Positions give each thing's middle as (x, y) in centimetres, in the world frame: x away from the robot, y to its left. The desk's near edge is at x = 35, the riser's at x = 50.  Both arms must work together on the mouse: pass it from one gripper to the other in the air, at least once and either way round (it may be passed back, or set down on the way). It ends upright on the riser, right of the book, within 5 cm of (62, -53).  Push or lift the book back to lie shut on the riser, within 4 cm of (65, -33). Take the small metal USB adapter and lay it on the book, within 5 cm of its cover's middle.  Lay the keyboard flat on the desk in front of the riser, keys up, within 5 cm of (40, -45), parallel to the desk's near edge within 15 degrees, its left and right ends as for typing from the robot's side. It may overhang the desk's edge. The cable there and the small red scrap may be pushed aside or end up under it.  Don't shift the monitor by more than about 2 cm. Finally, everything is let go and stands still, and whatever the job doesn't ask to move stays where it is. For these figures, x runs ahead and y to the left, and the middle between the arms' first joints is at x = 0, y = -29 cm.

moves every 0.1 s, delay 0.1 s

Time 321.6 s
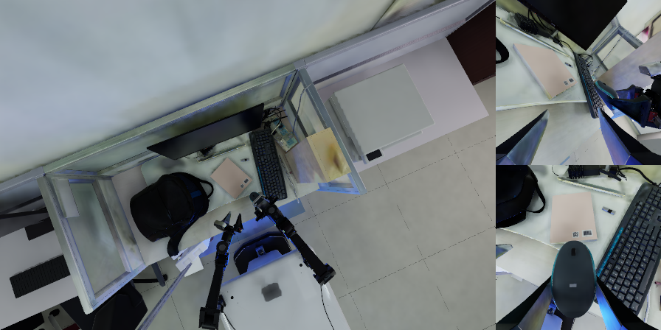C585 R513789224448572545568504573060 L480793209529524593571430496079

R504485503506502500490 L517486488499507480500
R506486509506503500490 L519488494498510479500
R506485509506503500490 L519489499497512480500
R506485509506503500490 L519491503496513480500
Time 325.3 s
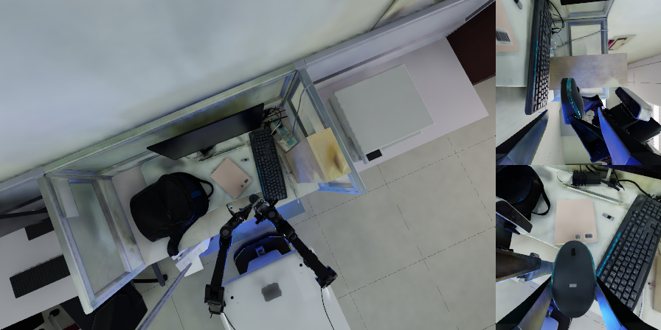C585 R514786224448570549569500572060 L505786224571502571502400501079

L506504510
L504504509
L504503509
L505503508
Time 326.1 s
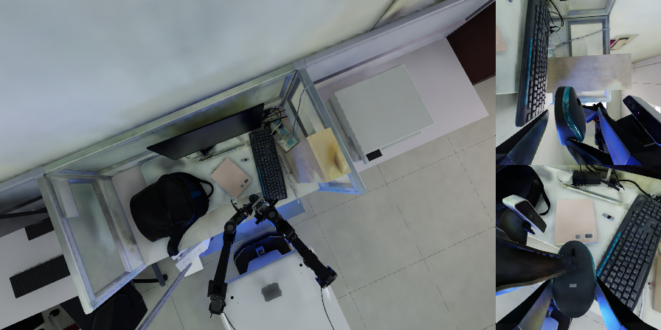C585 R514786224448570549569500572060 L510786229571502571502400501079

L501503505
L500504503
L499503503500499500460
L499502503500499500460
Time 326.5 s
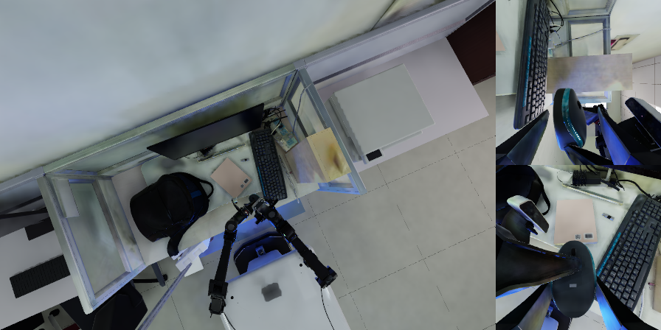C585 R514786224448570549569500572060 L510786229571503571502400501071

L499502503500499500460
L498502503500499500471
L499502502500499500480
L499502502500499500480
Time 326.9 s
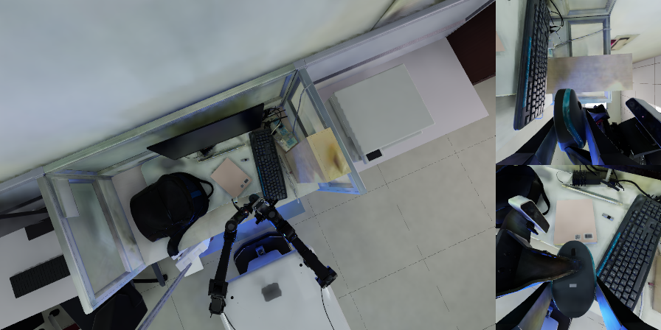C585 R514786224448570550569500572060 L510786229571503571502400501036

L498502502500499500480
L498501501
L498502501
L498502501
L498501501
L498501501
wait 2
R500500500500500500526
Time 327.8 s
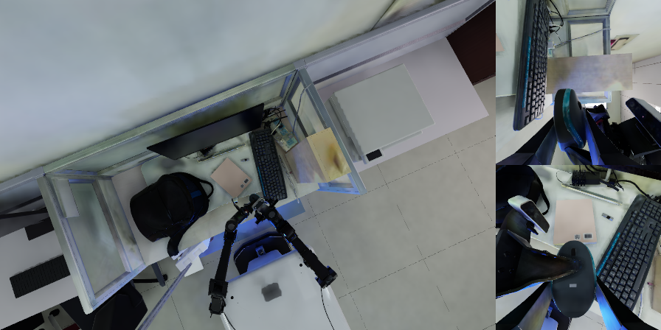C585 R514786225449570550569500572060 L511786230571502571502400501036

R500500500500500500527
R500500500500500500519
L504495497501503499490
L505494496502503499490
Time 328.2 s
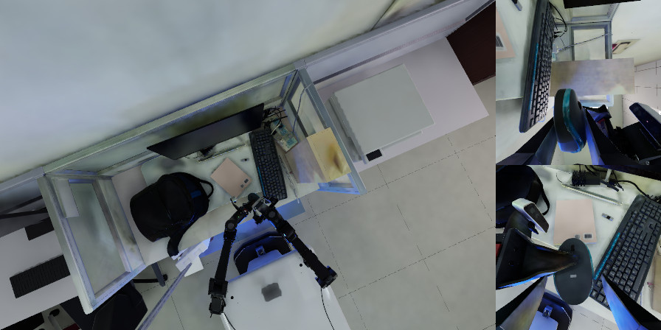C585 R514785224448570550569499572084 L509788231568504573503400503036

L504494497502502499490
L503495498
R505494495 L502497499
R510487491 L501498499
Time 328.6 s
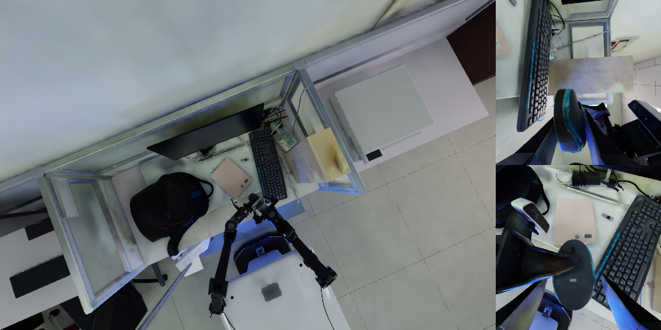C585 R514785224448570550569499572084 L510788230569503572502400501036

R517481485501499499500
R522480482502498498500
R521484484502497498500
R518497491507493496500 L493498493
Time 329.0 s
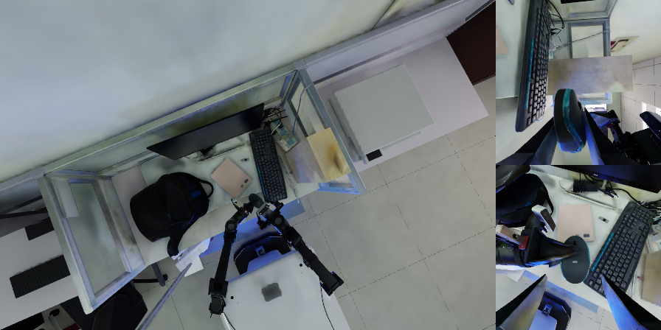C585 R521775218447567552568497573084 L510787230570502572502400501036

R517509496511489494500 L486497486
R514511499513488494500 L478493479
R510507501513489495500 L473489476
R507505502512490496500 L474490479
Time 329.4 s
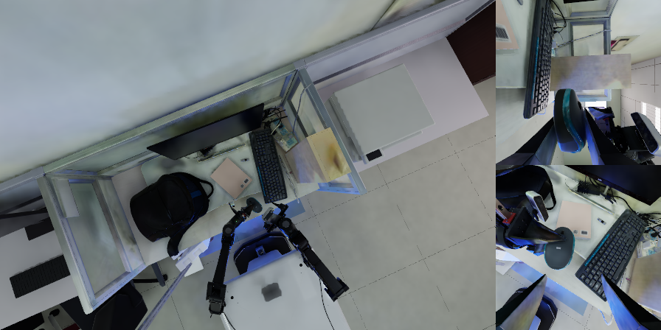C585 R527778217444564553557483580084 L504787222570503571502400502036

R507506502511491497500 L473492479501498500490
R508506502511490497500 L473494477500497500490
R508506501511490497500 L472494478500497500490
R507506501511491496500 L469495480501493500490
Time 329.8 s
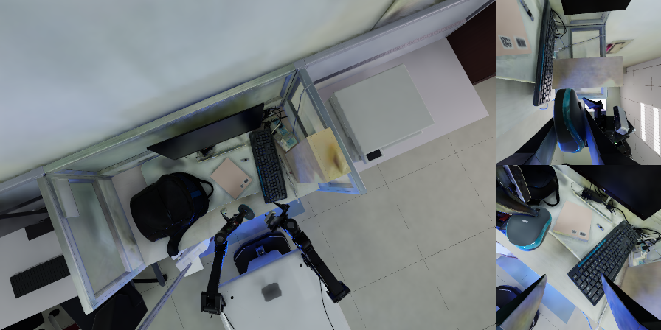C585 R530781217440559555547470583084 L493784214568503574502400502036

R507506501511491496500 L467496481501491500490
R508506501511491496500 L466496482501489500490
R505504501507493498500 L476497490501492500490
R505504501507493498500 L475498491501490500490
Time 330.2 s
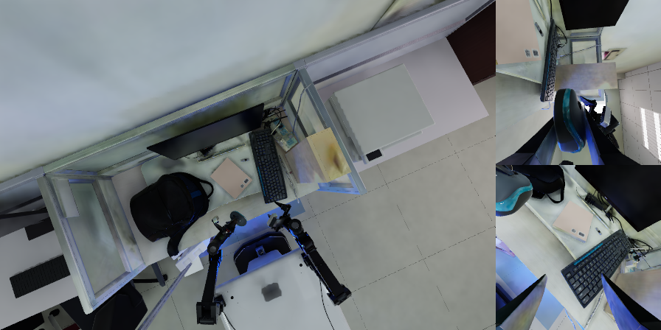C585 R533783217437554556537458583084 L482783206560502580502400501036

R506506500509492497500 L469500487500487500490
R507507500510491496500 L463498485500485500490
R504504501507494498500 L472497492500489500490
R505504500508493498496 L474499491500489500490
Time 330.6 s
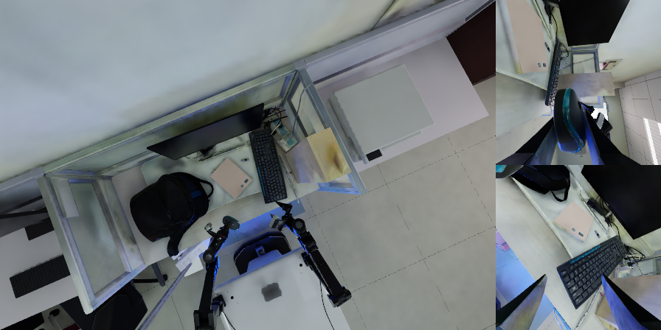C585 R536784217434551555528449581084 L471782201547502588502400501036

R507506500509492497500 L470501486500487500490
R508508500510491496500 L463499484500485500490
R504505500507494498500 L472498491501489500490
R504504500507493498500 L473499491500489500490
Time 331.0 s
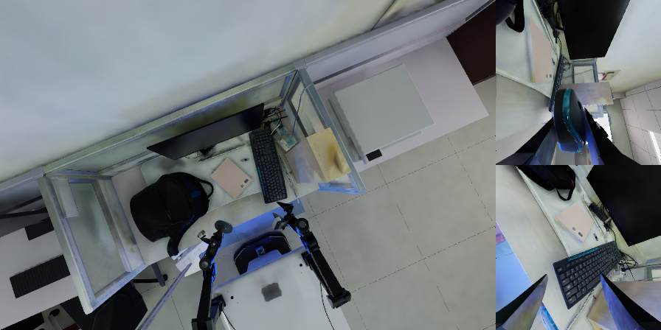C585 R538786217431548555521441578081 L463782196536502593502400502036

R506505500509492497500 L469501486500488499490
R508508499510491496500 L462500483500485500490
R505505499507493498500 L473500490500489500490
R505505500507493498500 L474500490500489500490
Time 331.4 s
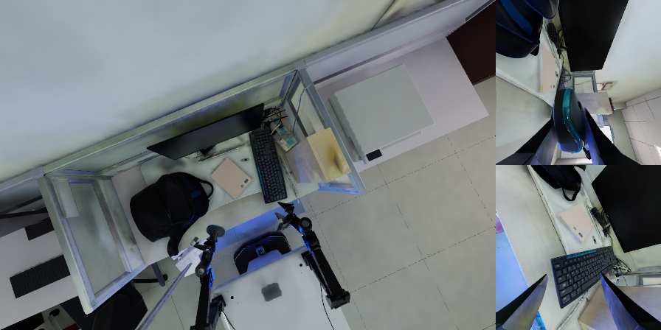C585 R541788217428544553511431572081 L451781190520501598501400501036

R506506500509492497500 L469501486499488500490
R508509499510491497500 L461500483499485500490
R504506499506493498500 L473502489499489500490
R504506499506493497500 L475505489498489499490
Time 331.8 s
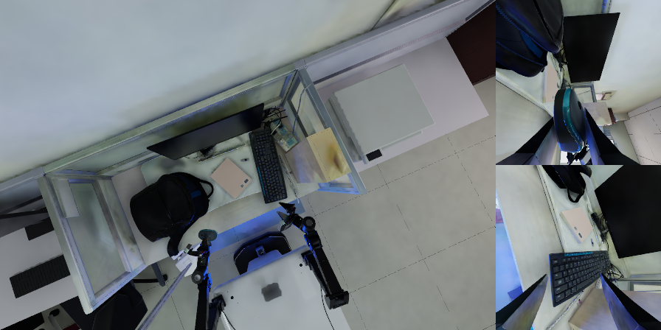C585 R543790217424541551503424565081 L440780185506501600502400501036

R506507499508492497500 L469504486498487499490
R508509499510491497500 L461502483499485499490
R505507499507493498500 L473504489499489499490
R506509499509492497495 L488505495499495499490
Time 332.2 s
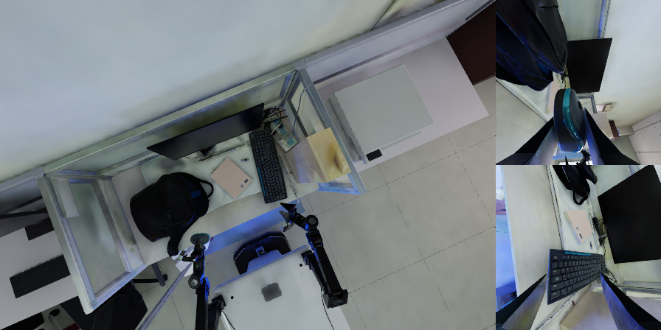C585 R546791217422538549496418557081 L431780180493501600501400501036

R510513500512489496495 L497503499
R512521502515487496500 L498502500
R512525504517486496500 L497501500
R510527506517487497500 L497501500
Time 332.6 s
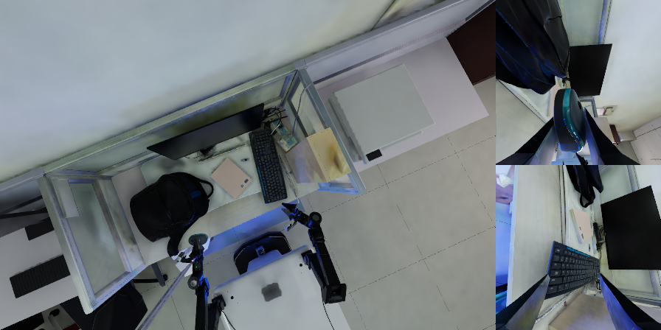C585 R551798219417534544484410540077 L430780179491501600500400501036

R508524506515489498500 L498502500
R506520505513491498500 L499502500
R503511502508494499500
R503510501506495500500
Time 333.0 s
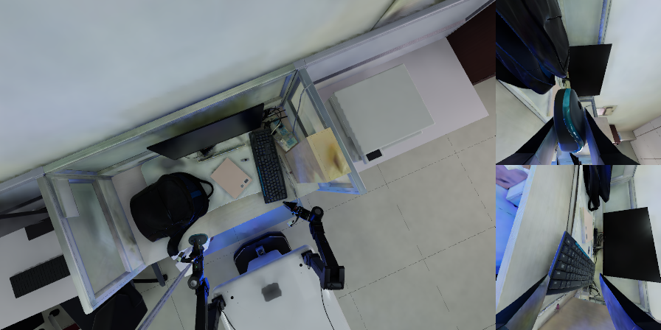C585 R553806222414530540478405523077 L430781179491501600500400501036

R503512501505495500500
R504513501504496499500
R503510501504496500500
R502508501504496500500
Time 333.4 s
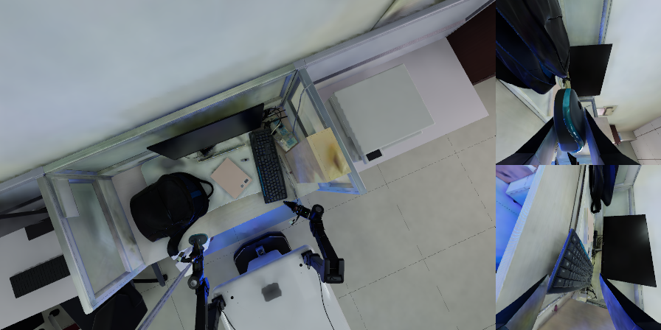C585 R554809223412529538476404517077 L430781179491502600500400502036

R502508500503497500500
R503508500503497500500
R503508500503497500500
R501506500502497500500
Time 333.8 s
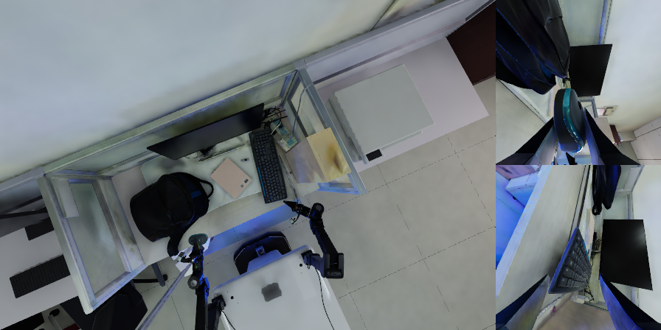C585 R555812224411527537475404511077 L430781179491502600500400502036

R500504499
R500502498
R500502497
R500503497
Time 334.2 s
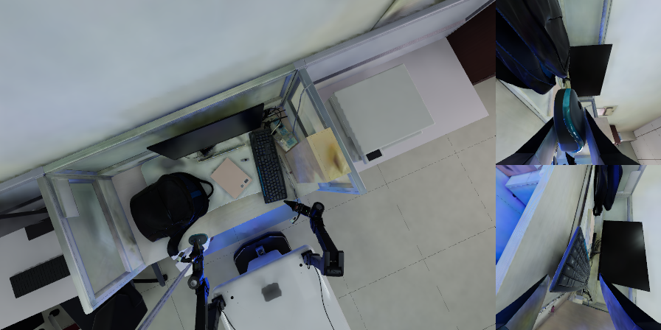C585 R556812224411527536474404509077 L430781179491502600500400502036

R500502498
R500502498
R500502498
hold
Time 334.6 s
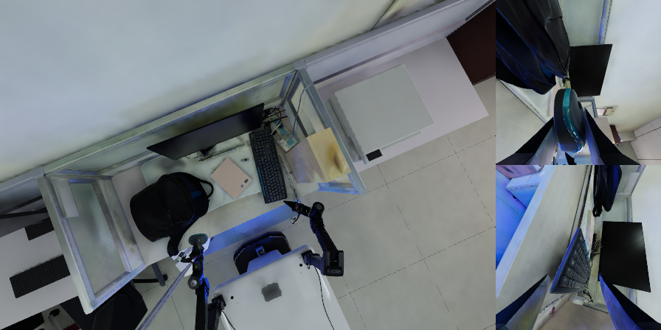C585 R555812223410527535475404509077 L430781179491502600500400502036

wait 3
R497503504
R495505509
R491505517
R488504523
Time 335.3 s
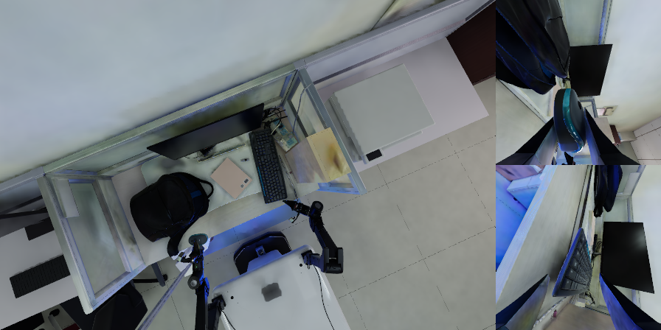C585 R554815226410527534475404510077 L430781179491502600500400502036

R487502525
R488500525
R488500525
R488500525
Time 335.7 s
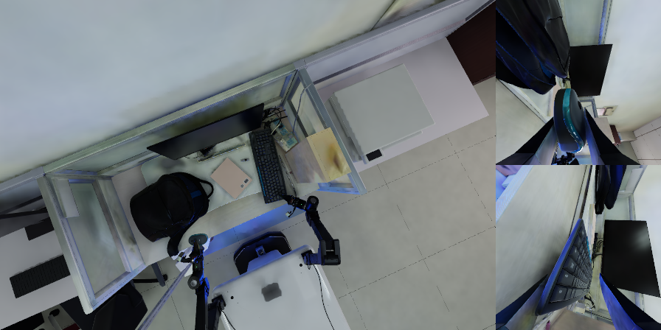C585 R549816234410527534475404510077 L430781179491502600500400502036

R493499516500502500460
R498499507500502500460
R500499504500502500460
R500499503501502500460
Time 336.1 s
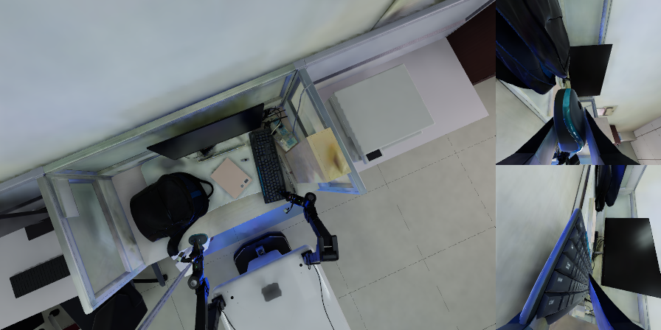C585 R547816238410527534475404511031 L430781179491502600500400502036

R500499503501502500469
R500499504501502499486
R501503503498503499489
R501504503498503499489
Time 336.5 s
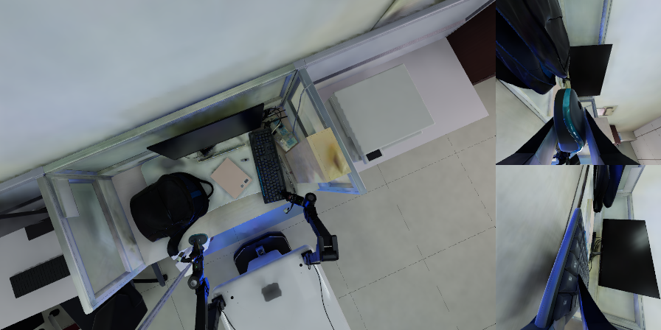C585 R546815238409525534476403508012 L430781179491502600500400502036

R502503503498503499489
R500498502498502501490
R498493502499501504490
R493483501500500508490
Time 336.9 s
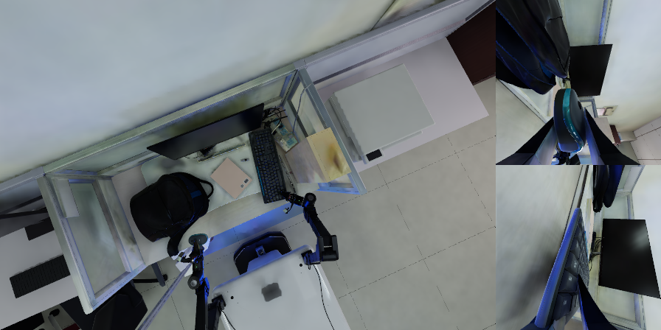C585 R546814238409524534478403509012 L430781179491502600500400502036

R489474500501498512490
R481468498501495511490
R475466495501492510490
R475463490502492507490
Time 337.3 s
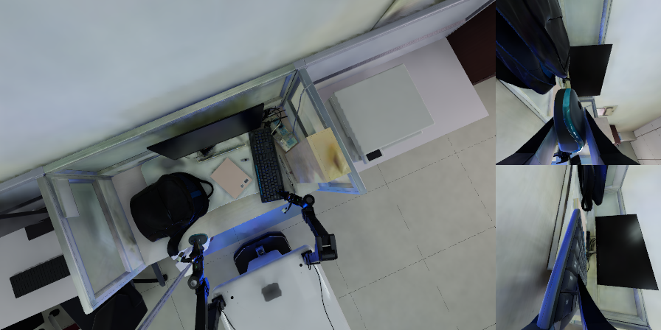C585 R540808239407516533489402514011 L430781179491502600500400502036

R479460487504494506490
R484458484507496505491
R486457481511495504491
R487453480515495503491
